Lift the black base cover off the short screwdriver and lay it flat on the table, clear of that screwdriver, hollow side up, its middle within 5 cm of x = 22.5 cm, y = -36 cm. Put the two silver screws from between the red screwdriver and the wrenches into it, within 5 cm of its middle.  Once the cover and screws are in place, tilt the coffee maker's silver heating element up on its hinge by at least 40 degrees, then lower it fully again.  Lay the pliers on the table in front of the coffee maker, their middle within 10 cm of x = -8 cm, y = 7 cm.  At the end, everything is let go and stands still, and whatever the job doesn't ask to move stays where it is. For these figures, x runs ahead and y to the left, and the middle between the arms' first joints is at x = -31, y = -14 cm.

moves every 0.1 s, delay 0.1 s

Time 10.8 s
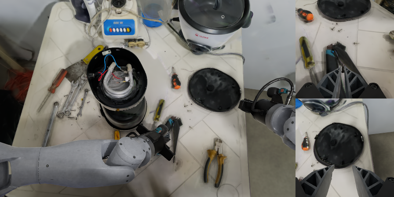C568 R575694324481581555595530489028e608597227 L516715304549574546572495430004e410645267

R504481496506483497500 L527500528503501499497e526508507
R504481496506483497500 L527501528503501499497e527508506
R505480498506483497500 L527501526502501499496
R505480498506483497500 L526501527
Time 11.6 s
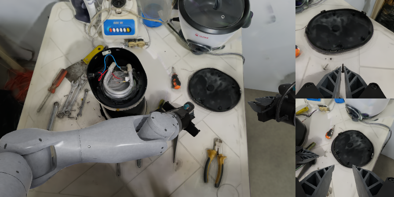C568 R575678320457574552587517547028e608593218 L539717326553570549569498428004e433647275

R504480499507483497500 L528500526502501499497
R503480498506483497500 L527500527503501499497e534497505
R503487500504491498500 L515500517e522499501
R503489501504492498500 L514503513
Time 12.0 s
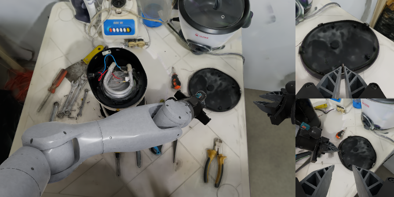C568 R576671319449572547575510565028e608593218 L549717334554568550568500427004e445645277

R501489499504489498500 L514506516501500499497
R502487501504489498500 L516505517
R501492501503494499500 L509504509
R500494501503496499500 L507504506
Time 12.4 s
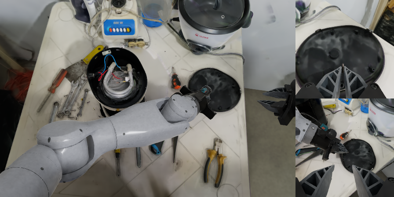C568 R577668318445571543566505575028e608592218 L553719339555567550568499427004e453644278

R500495499502495499500 L506506507
R500494500502495499500 L506506507
R501495501502496499500 L505505505
R500495501502496500500 L505504504
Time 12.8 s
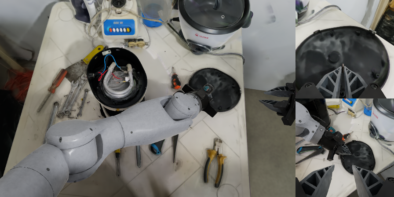C568 R577666317443571542561502579028e608592219 L555722341555567550568499427004e457643277

R500496501501497500500 L505504504
R500497501501497499500 L504503504
R499497500501497499500 L504503503
R499496500501497500500 L504503503
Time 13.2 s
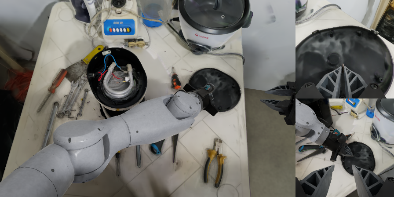C568 R577665317442571540558501582028e608592219 L556723343555567550568499427004e461642277

R500497501 L503502502
R500499502
hold
hold
